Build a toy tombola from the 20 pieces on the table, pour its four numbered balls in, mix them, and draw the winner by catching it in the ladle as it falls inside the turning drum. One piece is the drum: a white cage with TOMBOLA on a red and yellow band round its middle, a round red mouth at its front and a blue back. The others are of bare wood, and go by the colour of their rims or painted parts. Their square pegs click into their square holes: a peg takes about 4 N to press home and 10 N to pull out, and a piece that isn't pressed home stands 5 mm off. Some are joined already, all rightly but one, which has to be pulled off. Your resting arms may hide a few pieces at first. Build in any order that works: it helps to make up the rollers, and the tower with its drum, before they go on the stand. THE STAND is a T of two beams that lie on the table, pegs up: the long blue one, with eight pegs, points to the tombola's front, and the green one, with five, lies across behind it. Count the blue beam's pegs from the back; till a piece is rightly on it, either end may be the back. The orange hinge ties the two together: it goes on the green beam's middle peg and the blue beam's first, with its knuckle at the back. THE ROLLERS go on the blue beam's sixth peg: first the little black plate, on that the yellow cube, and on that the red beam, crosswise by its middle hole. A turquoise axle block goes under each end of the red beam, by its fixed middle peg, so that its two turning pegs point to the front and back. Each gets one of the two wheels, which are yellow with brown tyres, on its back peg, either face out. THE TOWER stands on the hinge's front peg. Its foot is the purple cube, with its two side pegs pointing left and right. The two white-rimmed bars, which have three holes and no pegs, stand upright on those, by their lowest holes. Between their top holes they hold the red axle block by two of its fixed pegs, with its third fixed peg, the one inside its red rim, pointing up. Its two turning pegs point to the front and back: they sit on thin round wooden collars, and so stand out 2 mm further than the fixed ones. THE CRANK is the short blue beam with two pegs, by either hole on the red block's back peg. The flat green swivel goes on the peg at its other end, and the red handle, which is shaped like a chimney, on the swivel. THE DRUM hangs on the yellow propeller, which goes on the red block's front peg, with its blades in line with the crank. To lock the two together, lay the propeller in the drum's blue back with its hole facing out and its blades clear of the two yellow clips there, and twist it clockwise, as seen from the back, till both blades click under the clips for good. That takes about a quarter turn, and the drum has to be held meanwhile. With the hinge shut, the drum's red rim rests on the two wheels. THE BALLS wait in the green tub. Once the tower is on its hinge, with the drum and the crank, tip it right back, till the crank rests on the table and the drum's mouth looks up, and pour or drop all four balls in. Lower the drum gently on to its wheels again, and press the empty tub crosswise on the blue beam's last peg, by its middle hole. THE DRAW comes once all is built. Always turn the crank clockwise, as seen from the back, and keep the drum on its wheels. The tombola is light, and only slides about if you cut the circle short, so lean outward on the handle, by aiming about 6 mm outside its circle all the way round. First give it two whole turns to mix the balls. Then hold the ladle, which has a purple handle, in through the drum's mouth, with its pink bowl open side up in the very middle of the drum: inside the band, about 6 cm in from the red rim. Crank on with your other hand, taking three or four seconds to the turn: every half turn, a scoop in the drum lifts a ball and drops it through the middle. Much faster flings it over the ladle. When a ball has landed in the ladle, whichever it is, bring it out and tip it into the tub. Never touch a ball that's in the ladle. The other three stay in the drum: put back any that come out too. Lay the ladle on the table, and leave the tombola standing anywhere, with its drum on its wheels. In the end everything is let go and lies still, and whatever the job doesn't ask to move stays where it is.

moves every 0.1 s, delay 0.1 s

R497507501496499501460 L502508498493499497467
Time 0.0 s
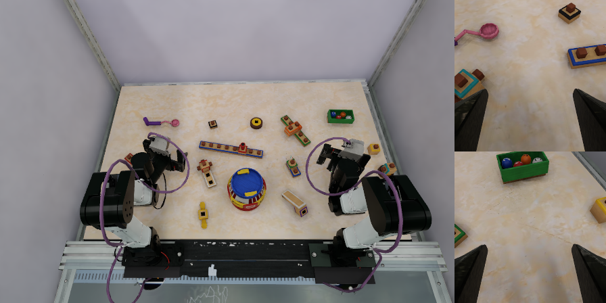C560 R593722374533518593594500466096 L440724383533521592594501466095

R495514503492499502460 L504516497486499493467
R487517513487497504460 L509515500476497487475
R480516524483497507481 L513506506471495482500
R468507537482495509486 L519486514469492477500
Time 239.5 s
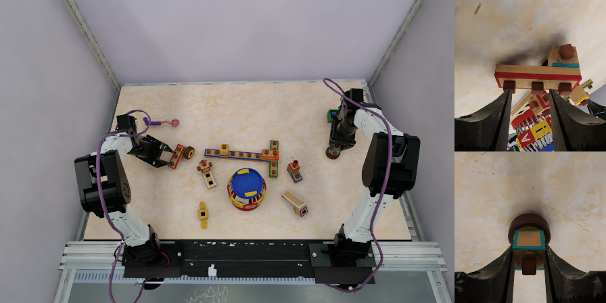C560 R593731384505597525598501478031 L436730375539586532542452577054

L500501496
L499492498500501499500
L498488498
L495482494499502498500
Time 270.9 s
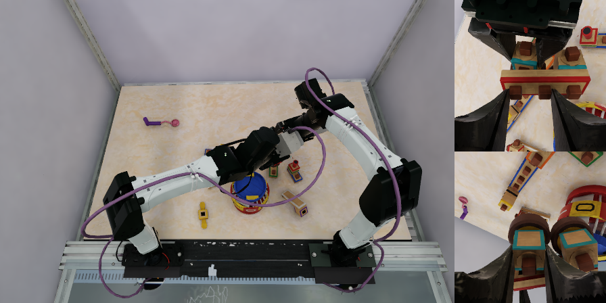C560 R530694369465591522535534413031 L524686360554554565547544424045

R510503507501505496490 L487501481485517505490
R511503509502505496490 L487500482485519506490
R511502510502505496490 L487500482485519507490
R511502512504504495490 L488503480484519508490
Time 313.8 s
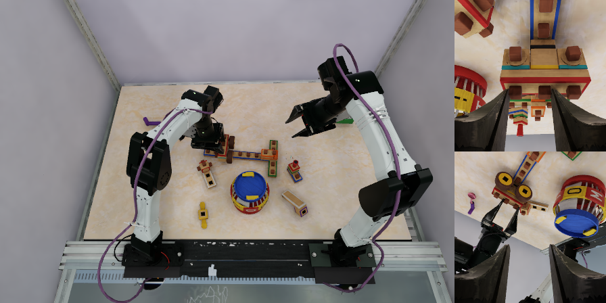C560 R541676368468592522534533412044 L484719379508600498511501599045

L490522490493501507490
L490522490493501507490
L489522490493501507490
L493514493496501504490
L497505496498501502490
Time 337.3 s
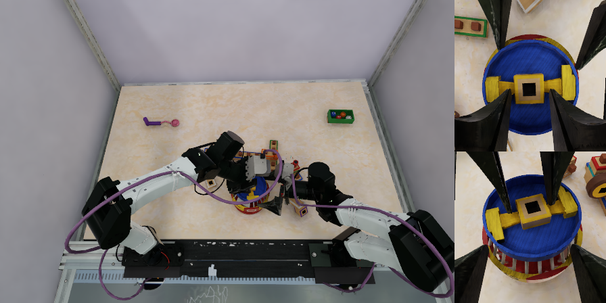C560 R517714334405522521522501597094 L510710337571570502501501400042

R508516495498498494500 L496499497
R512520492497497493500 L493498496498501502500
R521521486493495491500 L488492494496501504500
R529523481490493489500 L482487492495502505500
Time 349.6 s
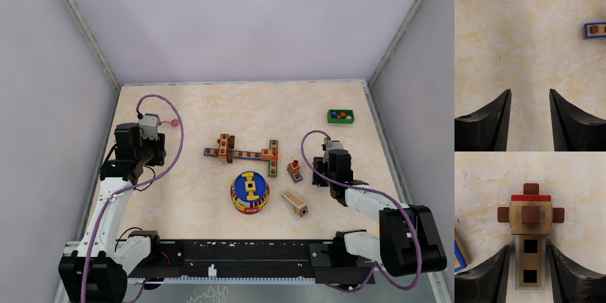C560 R576738359500571570600501499044 L433699364512565575599500483042

R502499493496501499500
R502495483492501498500
R503491475489501498500
R499480466486498497500
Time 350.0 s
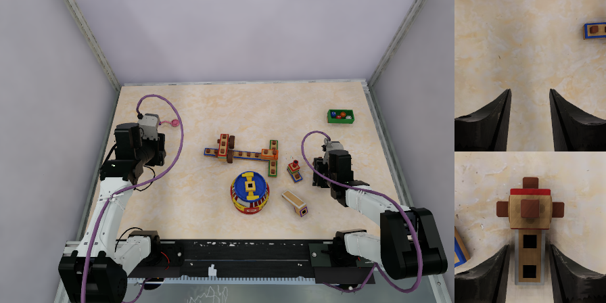C560 R576738357501573568600500499044 L433699364512565575599500483042

R494470461483496497500
R480468463478489496500
R471474464473484495500
R466487464467480493509
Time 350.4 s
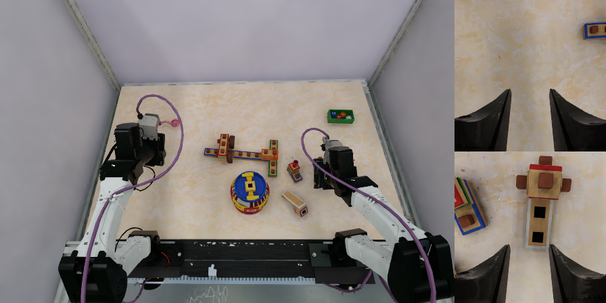C560 R572727350496579561600499507044 L433699364512565575599500483042

R466496463464479491509
R467500461463478489507
R468498462464477488500
R469498463466477487500
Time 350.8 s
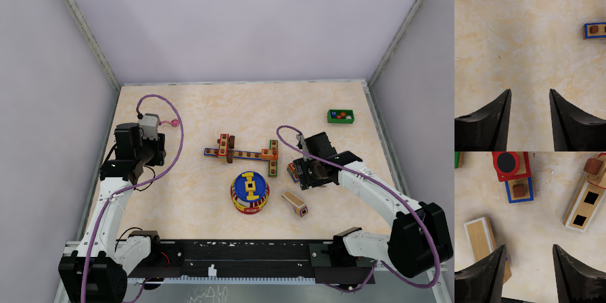C560 R558725344490594533595499530053 L433699364512565575599500483042

R470498464468477485500
R476504472476482488500
R482508480484486490500
R495508486491492493500
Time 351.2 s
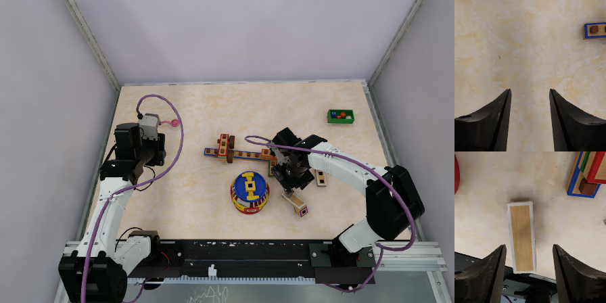C560 R546727337495600505586501551053 L433699364512565575599500483042

R502505492495496495500
R504500495497497497500
R504499496498498497500
R504499496498498497500
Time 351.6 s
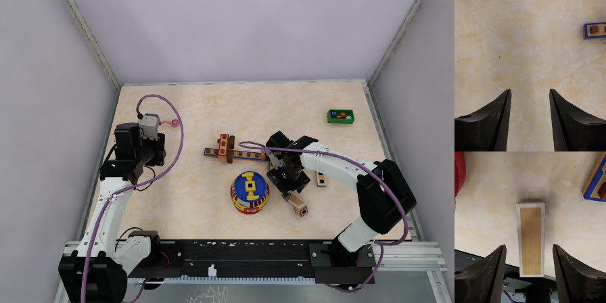C560 R545729336498600501584501554053 L433699364512565575599500483042

R504499496498498497500
R504499496498498497500
R504499496498498497500
R504499496498499497500
R504499496498499497500
R504499497498499497500
R503499499
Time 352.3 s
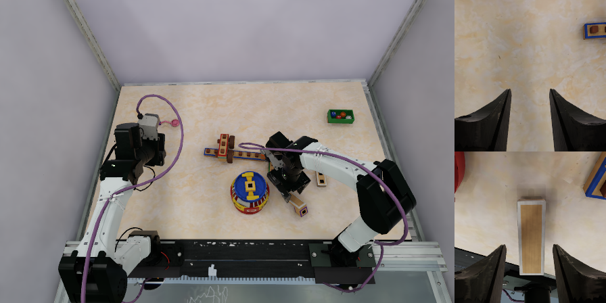C560 R545729335499600500584501555053 L433699364512565575599500483042

hold
R500499503
R499499503
R499499503
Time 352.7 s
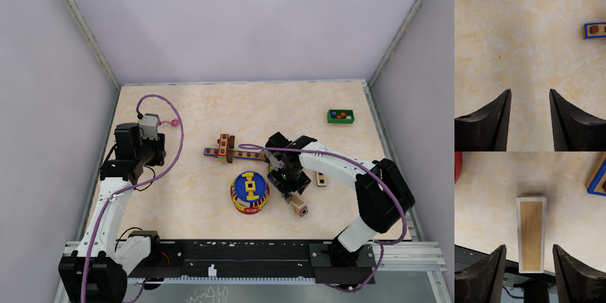C560 R545728334500600498583501555053 L433699364512565575599500483042

hold
hold
hold
hold
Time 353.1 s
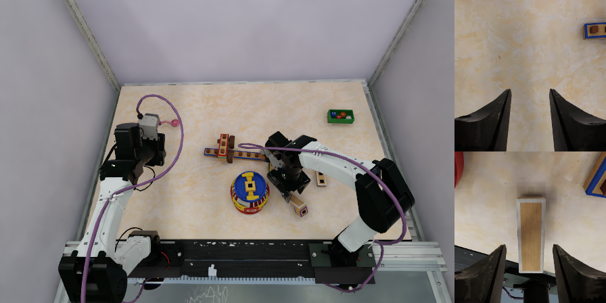C560 R545728335500600499583501555053 L433699364512565575599500483042

hold
R499506503502501501500
R498511505504501502500
R500522502504501502500
R503532498503501502500
R506529492500501500500
R507521492499501499500
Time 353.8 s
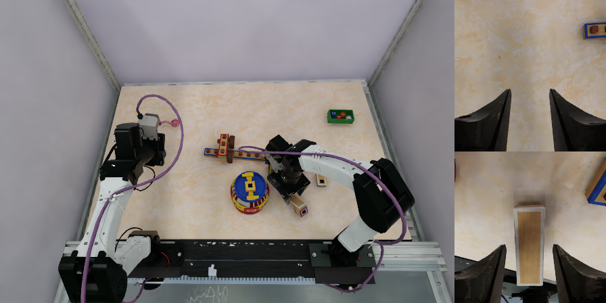C560 R546733334500600500583500555053 L433699364512565575599500483042

R504512496499501500491
R503508496499501500491
R503506497499501500487
R503506496499501500493
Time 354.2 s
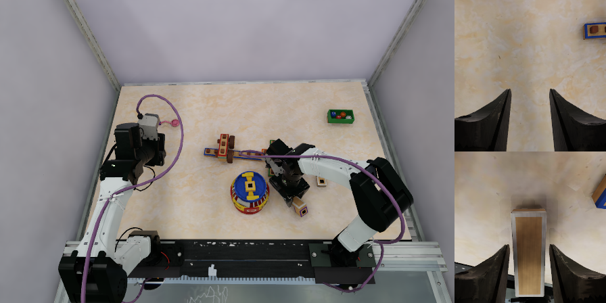C560 R547736333501600499583500555044 L433699364512565575599500483042

R503506497500501500495
R503506497
R503506497
R503505497
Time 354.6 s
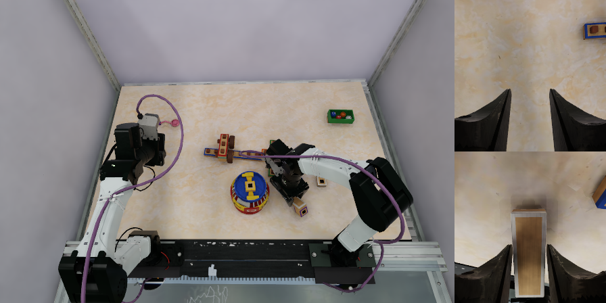C560 R547736333501600499583500555039 L433699364512565575599500483042

R502504498500501500479
R501502500500501501479
R500500501500500501485
R499500501500500501487
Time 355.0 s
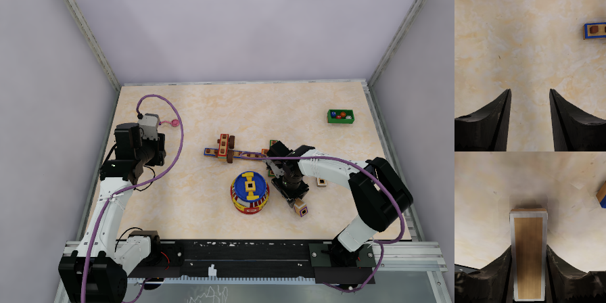C560 R548737332501600499583500555031 L433699364512565575599500483042

R499500501500500501487
R499500501500500501487
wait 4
R502497498499500499490
R504494495498500498490
R506483492496500497490
R507471489495500496490
R508451499499503498490
R508434509504507501490
R512436534516515508490
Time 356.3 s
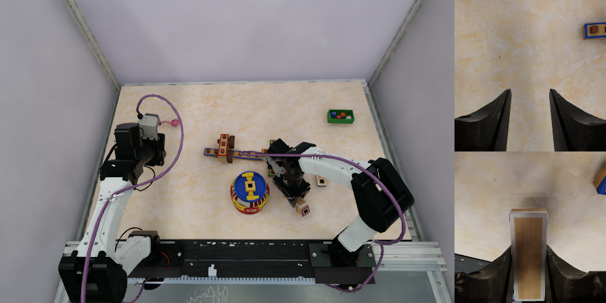C560 R548732332502600497584500554031 L433699364512565575599500483042

R518445552524522512490
R531464558527526511490
R535474563529528510490
R539483563531527508490
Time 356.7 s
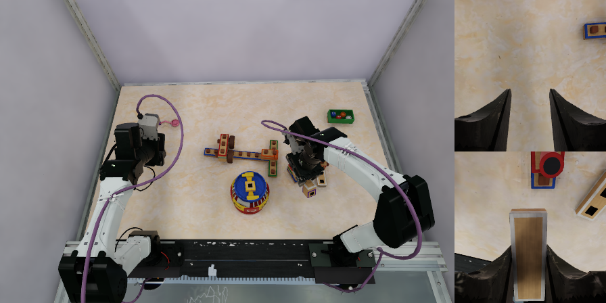C560 R556718346493598518594500535031 L433699364512565575599500483042

R543491559531527507490
R545501547528525505490
R545507541526524503490
R530512525518516502490
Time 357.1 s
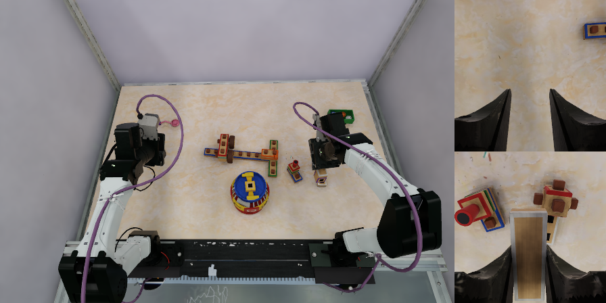C560 R571720359497591542600500507031 L433699364512565575599500483042

R515515513510509501490
R503509507505503500490
R498504503503501500490
R498499504
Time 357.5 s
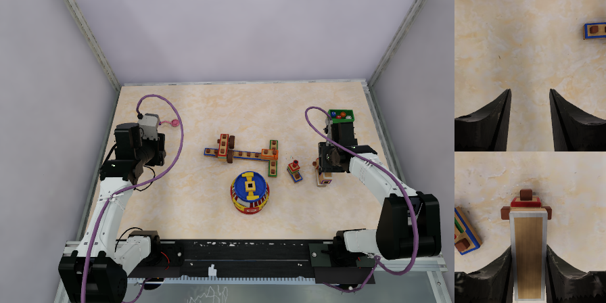C560 R577726360501588547600500498031 L433699364512565575599500483042

R498498504
R498497504
R498496505
R498496505
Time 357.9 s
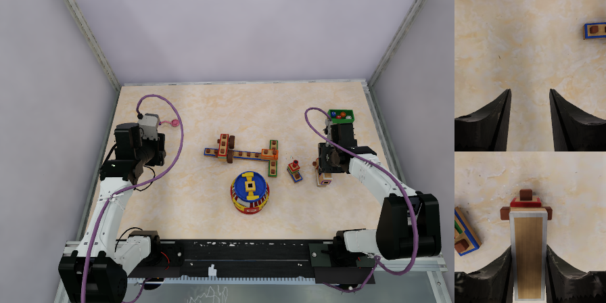C560 R577727360501588548600500498031 L433699364512565575599500483042

R498496504
R498496504
R499497503
R499497503
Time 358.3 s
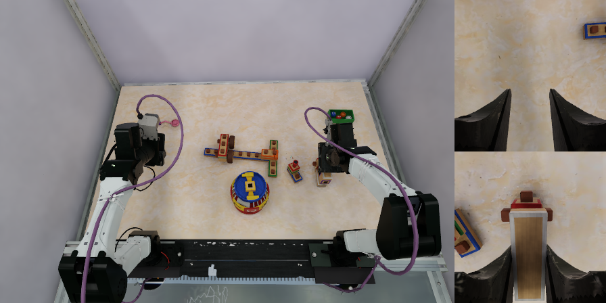C560 R577727361501588548600500497031 L433699364512565575599500483042

R500497502
R500497502
R500498501
R500498501
R500498501
R500498501
R500498501
R500498501
R500498501
R500498501
R500498501
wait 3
R499500500
R498501499499499500490
R498502499
R498502499
R498503499
R498503499
R499503499
R499503499
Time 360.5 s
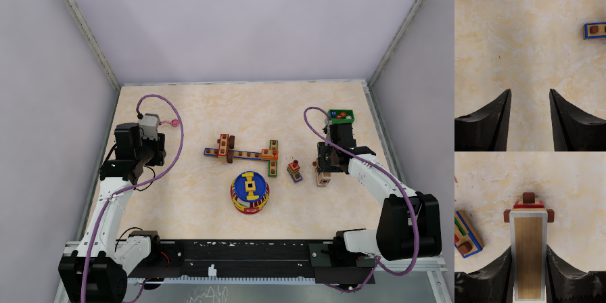C560 R576726361501587549600500497031 L433699364512565575599500483042

R499503500
R499503500
R500503499
R500503500
R500503499
R500503499
R500503499
R500503499
R500502499
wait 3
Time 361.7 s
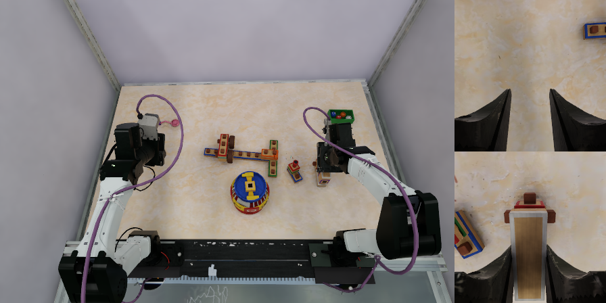C560 R576727361501587549600500497031 L433699364512565575599500483042

R500501499
hold
hold
R501502499
R501502499
R501502499
R501502499
R501502499
R501502499
R500502498
R500502498
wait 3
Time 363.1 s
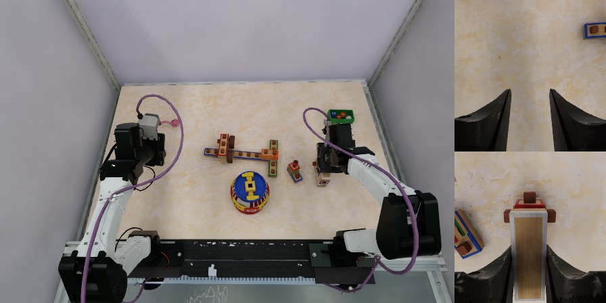C560 R576727361501587549600500497031 L433699364512565575599500483042

hold
hold
R501500500
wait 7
R502499500
R502500500
hold
hold
R499500501
R499501501
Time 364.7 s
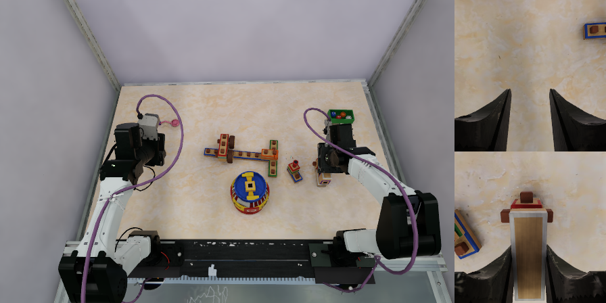C560 R577728361502587548600500497031 L433699364512565575599500483042

hold
R499502501
R499503500
R499504500
R499504500
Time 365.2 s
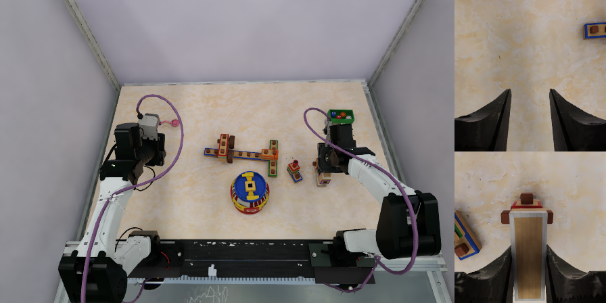C560 R577728361502587549600500497031 L433699364512565575599500483042

R499504500
R499504500
R499504500
R499504500
R499504500
R499504500
R499503500
R499503500
R499503499
R499503498
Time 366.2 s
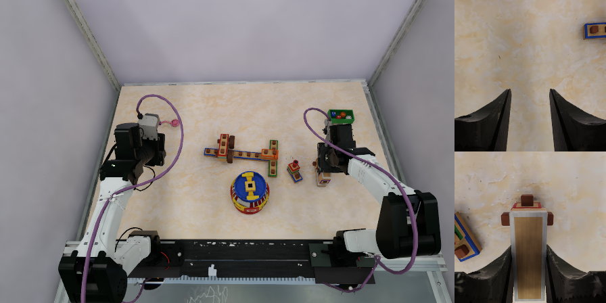C560 R577728362501587550600500497031 L433699364512565575599500483042

R500503495
R500503494497501499490
R501503494497501499490
R500503493497501499490
R500503492497501499490
R499503491
R499503490
R499503490
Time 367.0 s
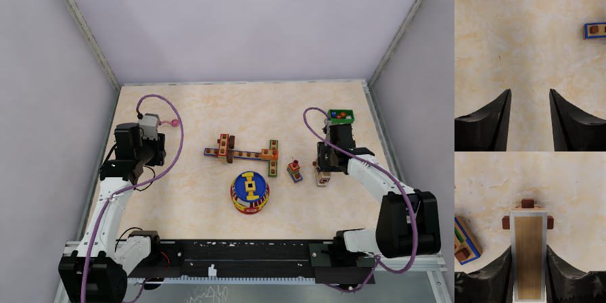C560 R577728362502586551600500497031 L433699364512565575599500483042

R499503489497501500490
R499503489497501500490
R499503488497501500490
R499503488497501500490
R499503487497501500490
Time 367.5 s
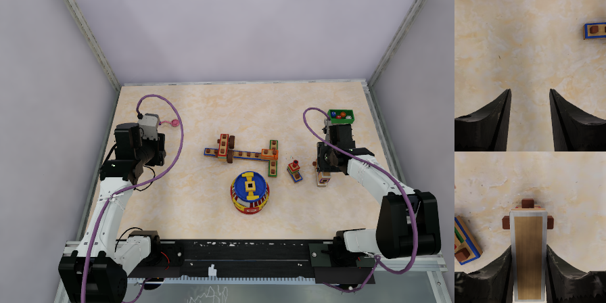C560 R577728362502586551600500497031 L433699364512565575599500483042

R499504487496501500490
R499504486496501500490
R500504486496501500490
R500504486496501500490
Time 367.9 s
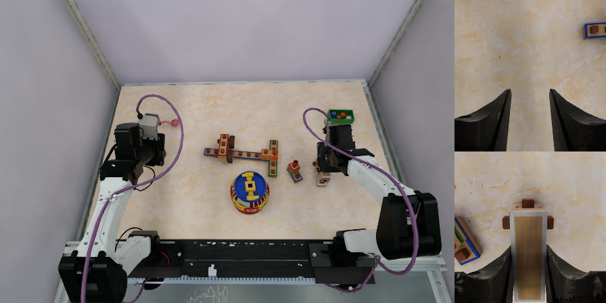C560 R577728362502585552600499497031 L433699364512565575599500483042

R500504486496501500490
R500504485495501500490
R500504485495501500490
R500504485495501500490
R500504485495501500490
R500504486495501500490
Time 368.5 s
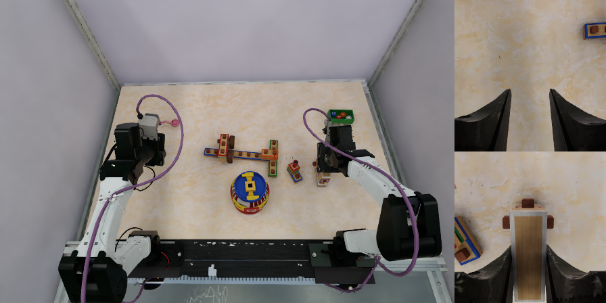C560 R577728362502585553600500497031 L433699364512565575599500483042

R500504488495501500490
R500504490495500499490
R500504490496500499490
R500503492496500499490
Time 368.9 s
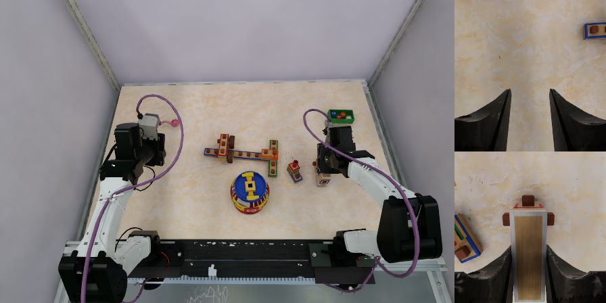C560 R577728361502585552600500497031 L433699364512565575599500483042

R500503492496500500490
R501502494
R500498500
R500497501
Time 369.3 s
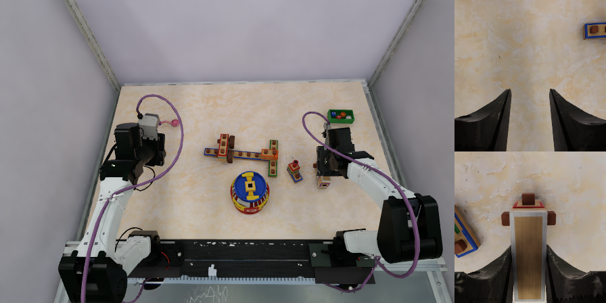C560 R576729359502587549600499497031 L433699364512565575599500483042

R500497502
R500497502
R500497502
R500497502
R500498502
R500498503
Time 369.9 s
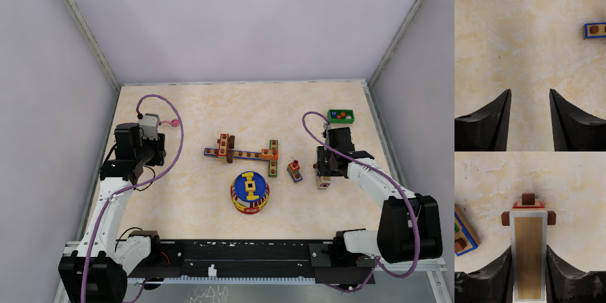C560 R576729358502588548600499497031 L433699364512565575599500483042

R500498503
R500498503
R501514487495500500490
R502530471488499500490
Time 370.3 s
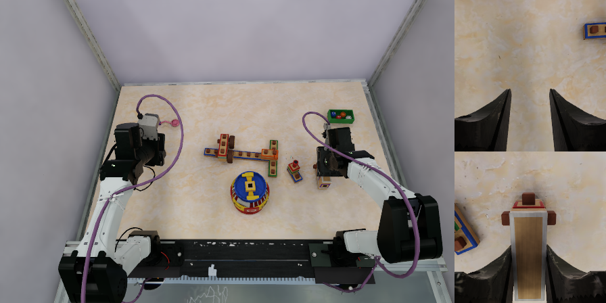C560 R576729358502588547600499497031 L433699364512565575599500483042

R503536460483499500490
R504541450478499499490
R504537452478499499490
R503535454479499499490
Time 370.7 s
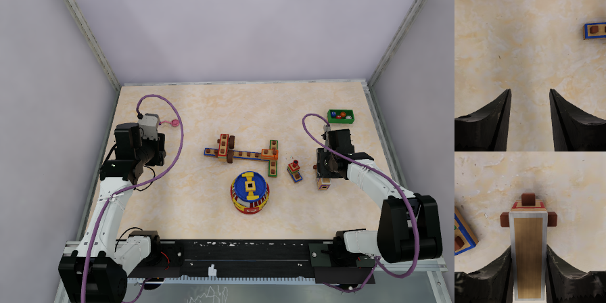C560 R576731357502588547600500497031 L433699364512565575599500483042

R503533455480499499490
R504533455480499499490
R502520474488499499490
R501507492497500500490
R501502499500500500490
R500497506504500500490
R500497505503500500490
R500498503
R501498503
R501498503
R500498503
R500498503
R500498503
R501498503
R500498503
R500498503
R500498503
R500498503
R500498503
R501498498499500500490 L500500500500500500536
R500498493497500500490 L500501499500500500536
R499488490495500500490 L500501499500500500526
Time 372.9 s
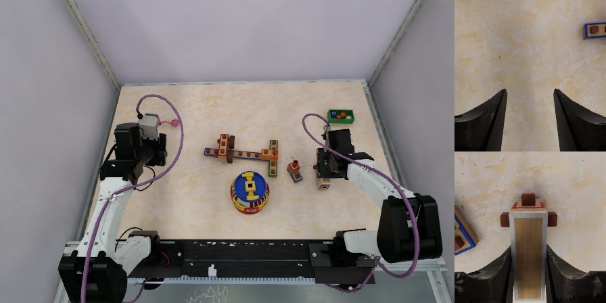C560 R576731357502588547600500497031 L433699364512565575599500483064

R498479487493500501490
R486458497497498506490
R475439511503496511490
R456429528511492518490
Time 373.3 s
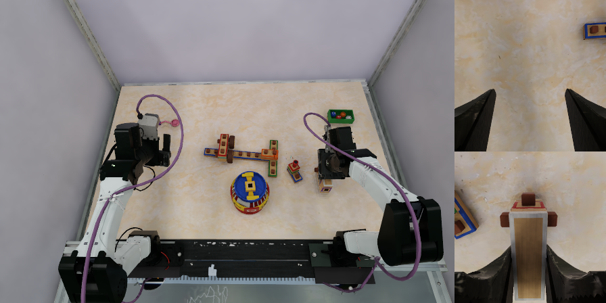C560 R576726354500591542600501497031 L433699364512565575599500483078

R441429536515489523490
R431440533515486526490 L505500499498499497500
R427446530513484528490 L510500498496499494500
R425451526512483528490 L523493501492498487500
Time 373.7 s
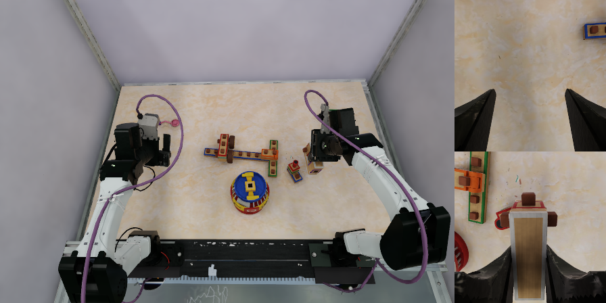C560 R561707363479583552598519509031 L433699364512565575599500484078

R423450526512481529490 L536487503489497481500
R421448522512480529490 L552475508486497475500
R420445518512479530490 L562468509485497472500
R420442512512477530490 L567466507483497471500
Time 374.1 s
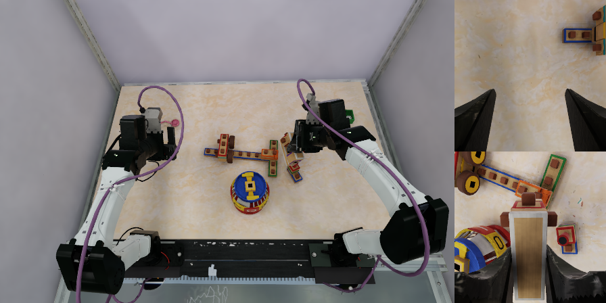C560 R542697367452572551588540526031 L442695367520568570598485487078

R421440506512476530490 L568468504480496472500
R423442500512474530490 L569470499478496473500
R424444495513473530490 L569471497477496474500
R436461493511476525490 L569473494475496476500
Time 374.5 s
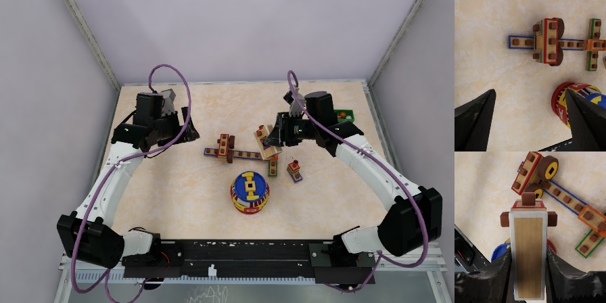C560 R521687366428555542569556545031 L462685371536571561591460493078

R446475493510479521490 L570474491474495477500
R464486495507486514490 L571477491475496480500
R477496497504491509490 L572479489476497481500
R487498499502494505490 L560489492483499487500
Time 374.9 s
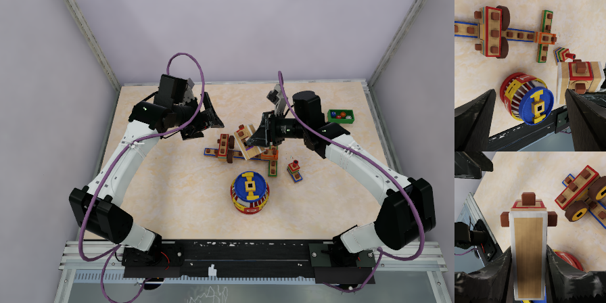C560 R508683363414541531551563558031 L483677372549572548581442504078

R490497501502496504490 L548497495489500491500
R491496501502496504490 L529505494493501496500
R491495502503497504490 L518505496496501498500
R491495502503497504490 L511500498
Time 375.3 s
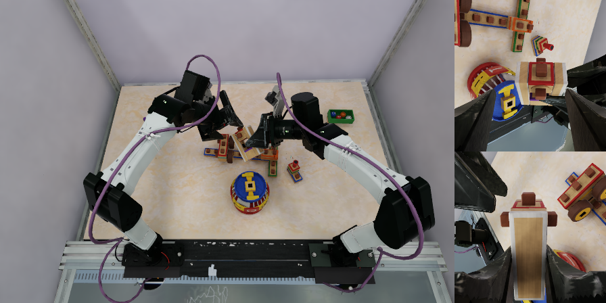C560 R508684363413540530550564558031 L495677370554574540577437511078

R492495502503497504490 L509499499
R492494502503497504490 L508500499
R492495501502497503490 L508499499
R494496501502497502490 L508500499
